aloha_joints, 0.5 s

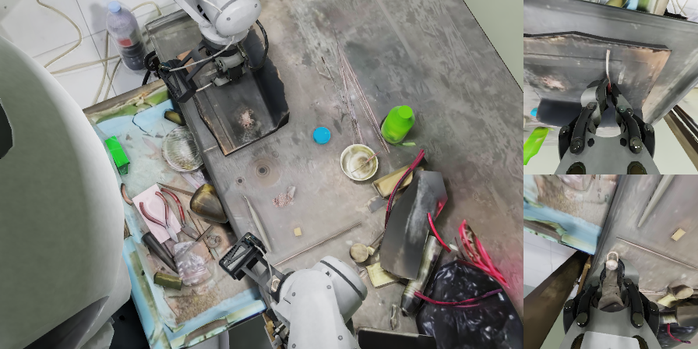R joints -42 -37 5 -106 -63 -40 49, 248 -162 14, -7 20 -98, 95 30 -1, 20. L joints 5 -53 33 -88 145 -41 33, 354 239 34, -5 5 -100, -4 100 5, 4. Camera 174 -215 941, 15 26 -95, 87 -50 0
[0.079, -0.918, 0.574, -1.529, 2.529, -0.721, 0.580, 0.03, -0.724, -0.653, 0.080, -1.855, -1.095, -0.702, 0.851, 0.16]

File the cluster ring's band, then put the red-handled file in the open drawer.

[0.042, -0.891, 0.575, -1.569, 2.528, -0.736, 0.601, 0.00, -0.707, -0.631, 0.090, -1.900, -1.046, -0.704, 0.894, 0.00]
